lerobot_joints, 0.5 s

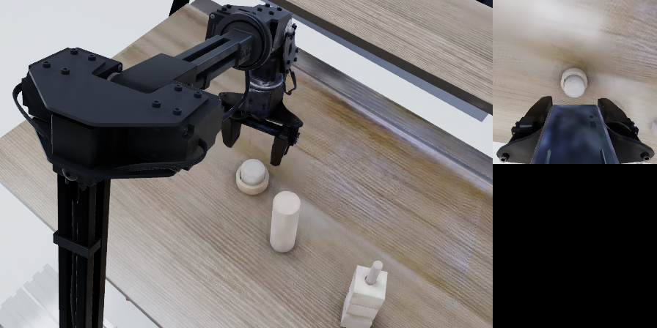R joints 15 24 4 1 72 2, 329 85 77, -17 -4 -98, 22 -98 0, 51. Camera 15 -153 602, 45 36 -82, 63 -78 0
{"j1.pos": 14.8, "j2.pos": 23.7, "j3.pos": 3.9, "j4.pos": 0.9, "j5.pos": 72.5, "j6.pos": 1.6, "grip.pos": 99}

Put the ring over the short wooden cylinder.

{"done": true}
